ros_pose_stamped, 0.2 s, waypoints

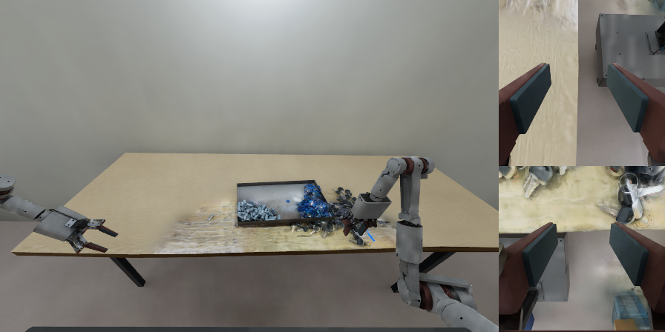R 486 -398 93, 1 0 -100, 1 -100 0, 49. L 447 512 89, 0 -66 -75, -100 -1 1, 51. Base. Head 0 36. Camera 109 0 679, 81 0 -59, 0 -100 0
right_pose: {position: {x: 0.4863, y: -0.3984, z: 0.0927}, orientation: {x: -1.000, y: -0.005, z: -0.004, w: 0.002}}
right_gripper: {position: 0.0487}
left_pose: {position: {x: 0.4465, y: 0.5119, z: 0.0893}, orientation: {x: 0.665, y: -0.657, z: 0.250, w: 0.252}}
left_gripper: {position: 0.0514}
base: {forward: 0.0000, left: 0.0000, turn_left: 0.000}
head: {pan: 0.000, tilt: 0.628}

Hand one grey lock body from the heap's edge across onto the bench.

right_pose: {position: {x: 0.4865, y: -0.3983, z: 0.0927}, orientation: {x: -1.000, y: -0.005, z: -0.009, w: 0.002}}
right_gripper: {position: 0.0481}
left_pose: {position: {x: 0.4459, y: 0.5118, z: 0.0885}, orientation: {x: 0.665, y: -0.658, z: 0.250, w: 0.252}}
left_gripper: {position: 0.0502}
base: {forward: 0.0101, left: 0.0006, turn_left: -0.003}
head: {pan: 0.000, tilt: 0.627}
